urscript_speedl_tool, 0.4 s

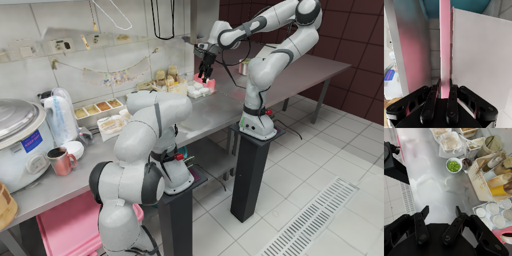R 61 541 1364, -32 94 -10, -31 0 95, 77. L -392 1005 574, -65 12 75, 8 99 -9, 25. Camera 1264, 0 55 83, 100 0 0

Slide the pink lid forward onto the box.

speedl(in_tool([0.000, 0.000, 0.000, 0.00, 0.00, 0.00]), a=5) # right
rq_move(35) # right
speedl(in_tool([0.000, 0.001, 0.001, 0.00, 0.00, 0.01]), a=5) # left
rq_move(94) # left
